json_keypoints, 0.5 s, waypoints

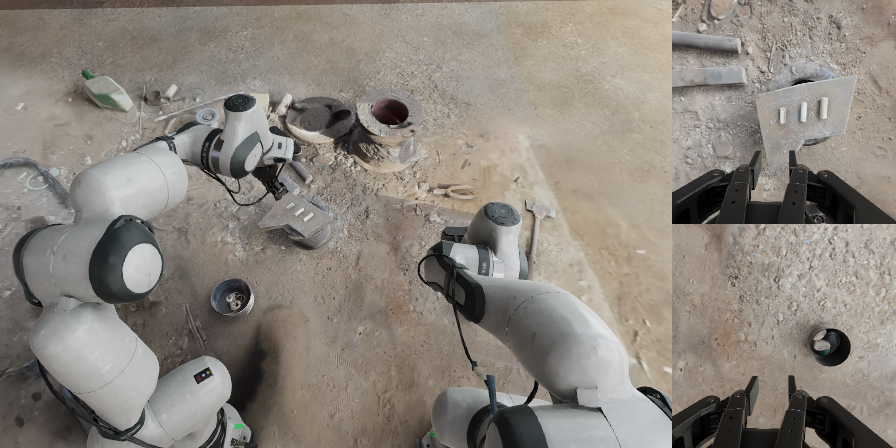R 333 -300 172, -3 3 -100, 0 -100 -3, 36. L 603 198 223, 6 -6 -100, -72 -69 0, 34. Camera -95 -26 1170, 53 4 -85, 4 -100 -2
{"right": {"points": [336.5, -303.6, 291.7, 332.7, -272.4, 172.6, 332.7, -328.5, 171.1]}, "left": {"points": [596.7, 204.5, 342.3, 584.1, 178.9, 222.7, 622.8, 216.2, 222.7]}}

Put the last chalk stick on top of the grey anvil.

{"right": {"points": [336.6, -303.4, 292.0, 332.8, -271.8, 172.8, 332.7, -328.8, 171.3]}, "left": {"points": [594.0, 204.6, 343.8, 561.2, 160.0, 224.2, 640.2, 235.2, 224.2]}}
